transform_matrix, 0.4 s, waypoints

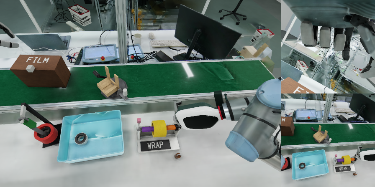R 460 -206 228, 61 5 -79, -9 100 0, 5, tips 26 101 181, 27 123 183, 32 113 125, 3 132 142, -23 143 118. L 589 485 491, 55 -67 -50, 78 63 0, 42, tips -21 89 196, -24 144 201, -19 114 125, -3 124 104, 16 127 84. Camera 154 25 818, 56 -4 -83, 1 -100 6
right matrix: -0.788 -0.091 0.608 0.460 -0.073 0.996 0.054 -0.206 -0.611 -0.002 -0.792 0.228; gripper: 0.005; thumb: 0.026 0.101 0.181; index: 0.027 0.123 0.183; middle: 0.032 0.113 0.125; ring: 0.003 0.132 0.142; little: -0.023 0.143 0.118
left matrix: -0.311 0.778 0.546 0.589 0.388 0.628 -0.675 0.485 -0.868 0.002 -0.497 0.491; gripper: 0.042; thumb: -0.021 0.089 0.196; index: -0.024 0.144 0.201; middle: -0.019 0.114 0.125; ring: -0.003 0.124 0.104; little: 0.016 0.127 0.084

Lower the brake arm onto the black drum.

right matrix: -0.627 -0.090 0.774 0.434 -0.055 0.996 0.072 -0.209 -0.777 0.002 -0.629 0.231; gripper: 0.006
left matrix: -0.312 0.775 0.550 0.589 0.389 0.632 -0.670 0.485 -0.867 0.005 -0.498 0.491; gripper: 0.047; thumb: -0.021 0.091 0.196; index: -0.024 0.143 0.201
